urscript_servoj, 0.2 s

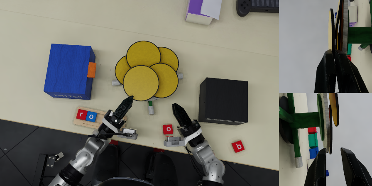R joints 0 -20 -3 -1 -73 -44 -18, 289 -89 94, 75 64 15, -10 -12 99, 20. L joints 3 24 -25 -20 76 1 12, 288 51 109, 86 -48 16, 16 -4 -99, 3. Camera 134 -1 846, 24 4 -97, 16 -99 0
servoj([-0.0045, -0.3512, -0.0581, -0.0091, -1.2774, -0.7593, -0.3057]) # right
rq_move(195) # right
servoj([0.0581, 0.4130, -0.4425, -0.3577, 1.3192, 0.0157, 0.2168]) # left
rq_move(244) # left

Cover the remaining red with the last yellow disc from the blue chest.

rq_move(194) # right
servoj([0.0523, 0.4052, -0.4560, -0.3603, 1.3171, 0.0119, 0.2267]) # left
rq_move(255) # left
